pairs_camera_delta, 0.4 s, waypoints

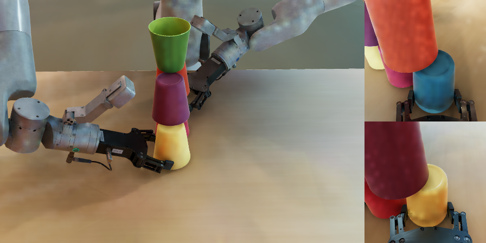R -42 60 763, 87 19 45, 25 62 -75, 68. L -6 -50 896, -70 69 -16, -63 -50 60, 66. Camera 556, 0 -77 -64

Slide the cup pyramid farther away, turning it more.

R: position x=-28 y=+18 z=-14 rotation rx=+0.6 ry=+12.0 rz=+10.2 grip=-11 | L: position x=+22 y=+34 z=-42 rotation rx=-0.7 ry=+12.6 rz=+9.9 grip=-10
